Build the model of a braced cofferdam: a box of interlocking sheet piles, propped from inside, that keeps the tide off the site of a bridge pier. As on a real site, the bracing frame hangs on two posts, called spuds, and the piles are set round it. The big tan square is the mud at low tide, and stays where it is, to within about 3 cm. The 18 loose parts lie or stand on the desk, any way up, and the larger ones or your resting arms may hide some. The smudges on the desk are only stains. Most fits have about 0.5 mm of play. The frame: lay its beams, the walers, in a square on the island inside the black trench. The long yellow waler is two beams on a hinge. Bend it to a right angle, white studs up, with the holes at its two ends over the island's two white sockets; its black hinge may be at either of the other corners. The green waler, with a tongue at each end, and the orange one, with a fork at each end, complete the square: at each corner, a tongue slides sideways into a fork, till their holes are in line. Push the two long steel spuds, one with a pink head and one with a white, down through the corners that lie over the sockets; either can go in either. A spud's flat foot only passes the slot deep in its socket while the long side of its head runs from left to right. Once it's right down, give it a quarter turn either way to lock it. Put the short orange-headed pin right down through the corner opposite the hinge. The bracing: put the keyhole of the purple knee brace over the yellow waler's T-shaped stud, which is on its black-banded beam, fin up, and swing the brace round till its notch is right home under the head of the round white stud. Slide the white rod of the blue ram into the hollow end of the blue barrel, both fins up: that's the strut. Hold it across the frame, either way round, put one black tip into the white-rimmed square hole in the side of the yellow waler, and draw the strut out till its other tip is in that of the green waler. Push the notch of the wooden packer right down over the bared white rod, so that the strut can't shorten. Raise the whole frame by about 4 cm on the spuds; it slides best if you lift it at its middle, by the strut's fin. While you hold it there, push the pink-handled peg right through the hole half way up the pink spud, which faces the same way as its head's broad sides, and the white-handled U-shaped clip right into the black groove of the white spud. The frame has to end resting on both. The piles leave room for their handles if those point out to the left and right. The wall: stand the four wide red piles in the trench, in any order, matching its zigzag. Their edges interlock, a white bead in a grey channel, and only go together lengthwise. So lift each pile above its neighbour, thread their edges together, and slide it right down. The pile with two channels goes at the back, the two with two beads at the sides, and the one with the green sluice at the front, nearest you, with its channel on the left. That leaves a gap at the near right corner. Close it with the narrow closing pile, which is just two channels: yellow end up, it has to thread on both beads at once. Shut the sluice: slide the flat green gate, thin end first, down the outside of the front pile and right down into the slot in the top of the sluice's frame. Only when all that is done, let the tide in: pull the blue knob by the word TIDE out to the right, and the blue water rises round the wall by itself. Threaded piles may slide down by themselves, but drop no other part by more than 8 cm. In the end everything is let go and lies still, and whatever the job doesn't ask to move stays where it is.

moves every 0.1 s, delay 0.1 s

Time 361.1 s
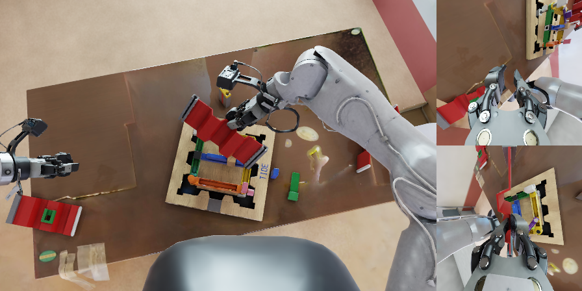C574 R507696319434572478533554577003e585627267 L405711296562575523578444472016e371625214

R501503514513492487498
R501504514512493488498e486493503
R501504513512493488498e488495502
R501504513512492488498
